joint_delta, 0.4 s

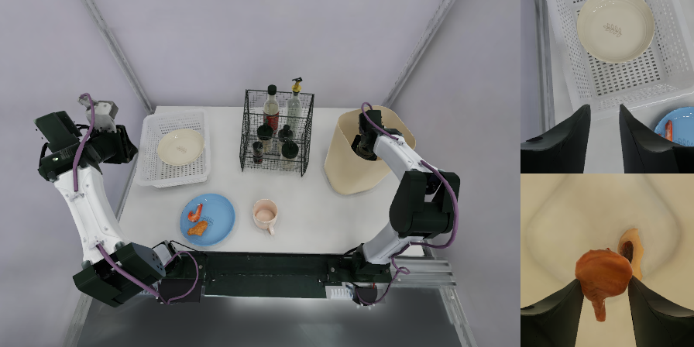R joints -1 98 71 -40 13 23, 366 -338 97, 39 -24 -89, -47 -88 3, 40. L joints 35 66 75 -50 33 25, 286 410 290, 83 -7 -56, -8 -100 0, 26. Camera -123 10 837, 51 2 -86, 2 -100 -1

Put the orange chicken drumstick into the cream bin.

R489537471531472509460
